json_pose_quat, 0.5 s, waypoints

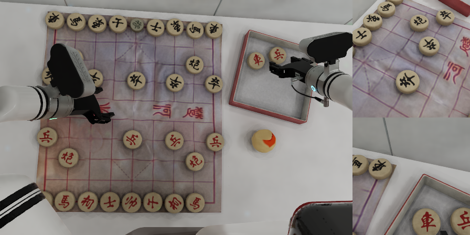R 433 -163 58, 51 13 -85, 25 -97 1, 53. L 322 285 77, 20 -43 -88, -90 -43 1, 57. Camera 153 209 870, 17 -11 -98, -1 -99 11
{"right": {"position": [0.433, -0.163, 0.058], "rotation": [0.031, -0.954, -0.122, -0.271], "gripper": 0.053}, "left": {"position": [0.322, 0.285, 0.077], "rotation": [0.132, 0.820, -0.518, 0.202], "gripper": 0.057}}

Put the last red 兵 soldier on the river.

{"right": {"position": [0.437, -0.171, 0.045], "rotation": [0.027, -0.960, -0.089, -0.262], "gripper": 0.052}, "left": {"rotation": [0.131, 0.820, -0.519, 0.201], "gripper": 0.058}}
